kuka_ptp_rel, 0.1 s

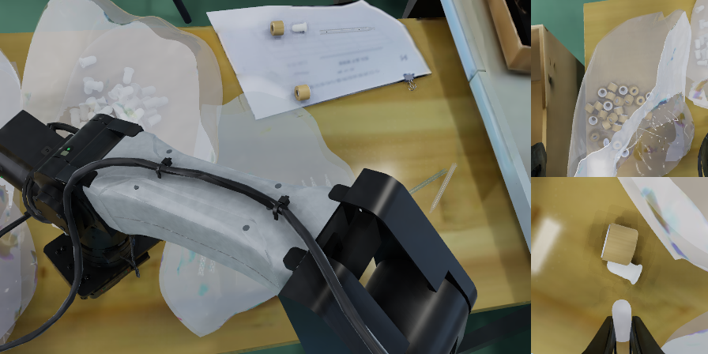R joints 52 113 82 -59 0 13, 227 34 44, 0 0 -100, 62 -78 0, 12. L joints 13 77 99 -83 7 11, 279 291 314, 50 0 -87, -1 -100 0, 98. Camera 9 -5 707, 44 -20 -88, -9 -98 18

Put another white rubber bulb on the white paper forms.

R: PTP_REL {A1 -1.88, A2 -1.64, A3 -1.17, A4 -0.70, A5 0.34, A6 -3.25}
R: GRIP(4.7)
L: GRIP(98.2)
